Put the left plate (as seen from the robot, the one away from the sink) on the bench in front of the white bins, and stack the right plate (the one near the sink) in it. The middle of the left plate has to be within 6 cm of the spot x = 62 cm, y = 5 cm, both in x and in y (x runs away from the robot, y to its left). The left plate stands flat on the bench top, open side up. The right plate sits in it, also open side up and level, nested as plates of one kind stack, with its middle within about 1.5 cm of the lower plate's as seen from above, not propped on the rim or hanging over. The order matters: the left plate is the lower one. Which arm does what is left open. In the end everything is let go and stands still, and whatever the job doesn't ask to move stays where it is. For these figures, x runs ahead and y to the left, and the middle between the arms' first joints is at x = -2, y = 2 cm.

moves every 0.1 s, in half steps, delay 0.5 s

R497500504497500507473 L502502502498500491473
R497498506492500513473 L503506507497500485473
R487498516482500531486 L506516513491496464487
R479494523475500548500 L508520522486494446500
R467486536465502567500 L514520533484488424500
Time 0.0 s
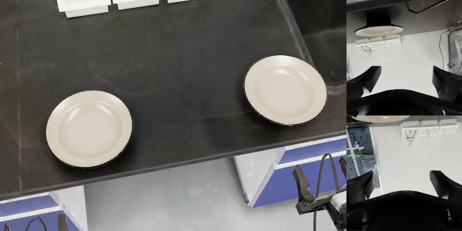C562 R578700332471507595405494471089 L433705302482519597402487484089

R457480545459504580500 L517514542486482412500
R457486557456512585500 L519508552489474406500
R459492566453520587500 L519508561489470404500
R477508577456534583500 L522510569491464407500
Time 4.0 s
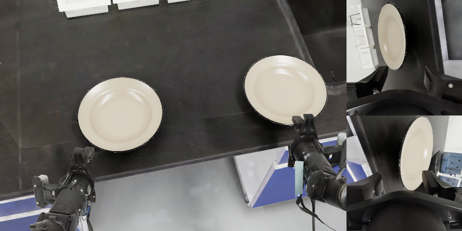C562 R577727364501555583500417555062 L456727342510558581494581442062

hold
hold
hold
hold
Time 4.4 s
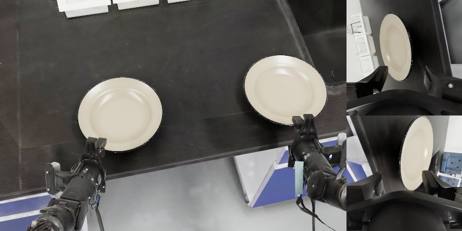C562 R577727364501555583500417555062 L461727347514559580491581442062

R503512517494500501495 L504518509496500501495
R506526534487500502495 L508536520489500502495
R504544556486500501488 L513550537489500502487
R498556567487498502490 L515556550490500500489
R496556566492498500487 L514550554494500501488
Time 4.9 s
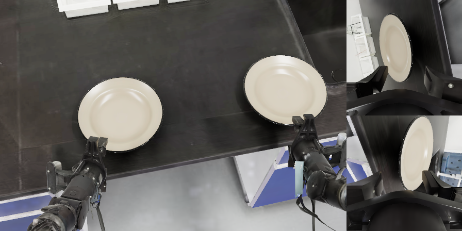C562 R577727364501555583500417555062 L462727347514559580490581442062

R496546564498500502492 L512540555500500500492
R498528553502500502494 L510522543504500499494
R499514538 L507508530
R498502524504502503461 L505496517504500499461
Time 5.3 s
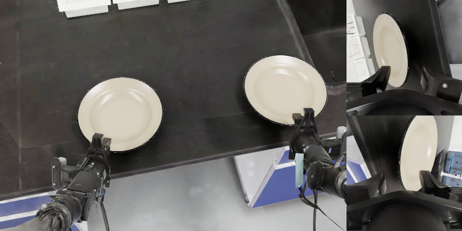C562 R578730368502558581501419558052 L463732350513562577489578438052

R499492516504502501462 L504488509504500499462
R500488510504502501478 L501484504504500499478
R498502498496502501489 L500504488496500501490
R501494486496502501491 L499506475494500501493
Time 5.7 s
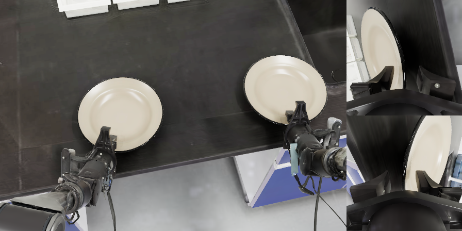C562 R578740378502562578500422563039 L464742358513566574489575435039

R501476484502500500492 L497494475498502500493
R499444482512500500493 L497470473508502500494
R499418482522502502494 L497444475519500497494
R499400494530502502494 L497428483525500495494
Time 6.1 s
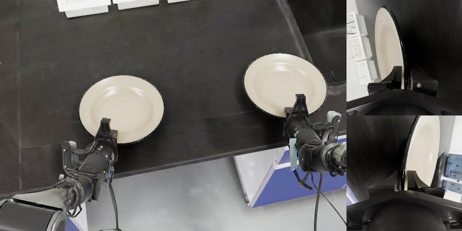C562 R578737383502556583500417556009 L465737364514559580491581442008

R500386508536502503495 L500414498532500494494
R499408516532502502495 L502418509530500493494
R501432516524502500495 L503428515525500495494
R499452514518502501495 L504442513521500496494
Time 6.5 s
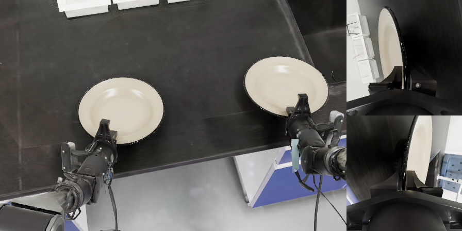C562 R578733381501554584499416554006 L465736362514558581491582443006

R500458512516502501495 L504450511519500495494
R499458514516504501495 L504452511519500495494
R499458514516504501495 L504452511517500495494
R501462514514502503495 L504458511515500497494
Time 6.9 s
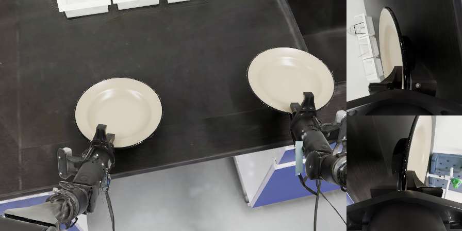C562 R578724379501547588499412547006 L465732359514554583491584447006

R502472513510500502495 L503472507511500498494
R500482508 L501486504
R499490506 L500494502
R499496504
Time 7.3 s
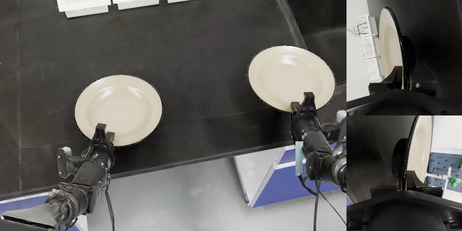C562 R578723379501545589499411545006 L465730360514552584491586449006

hold
hold
hold
hold
